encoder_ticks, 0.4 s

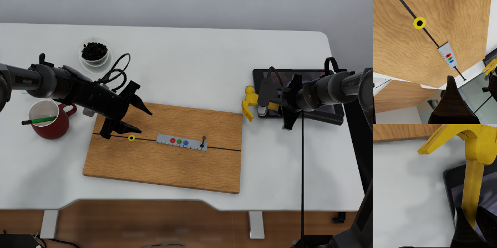R joints 1 129 -58 -21 8 -57, 408 -312 63, 29 -3 -96, 93 -22 29, 22. L joints -17 125 -61 -71 38 -6, 334 71 124, -1 -64 -77, 76 -50 41, 45. Camera -10 -8 844, 42 -4 -91, -1 -100 4
2060,3512,1390,1809,2135,1400,22,1858,3474,1350,1236,2484,1974,45

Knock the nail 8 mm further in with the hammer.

2098,3430,1423,2061,2262,1323,0,1858,3474,1350,1236,2484,1974,45
